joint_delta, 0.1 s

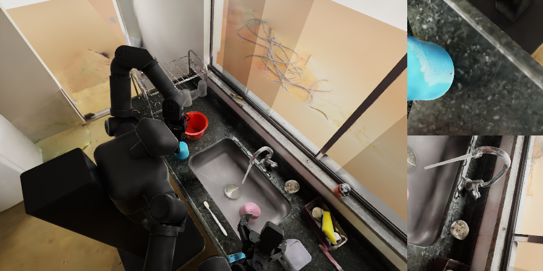R joints 66 -47 -119 -134 -85 74 42, 270 -439 419, 73 32 -60, 38 -92 -3, 95. L joints 21 156 36 -139 -21 -40 -20, 224 125 209, -2 -2 -100, 73 68 -3, 64. Camera -12 -460 1181, 33 49 -81, 83 -56 0

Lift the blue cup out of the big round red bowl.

L521508492492489526490460
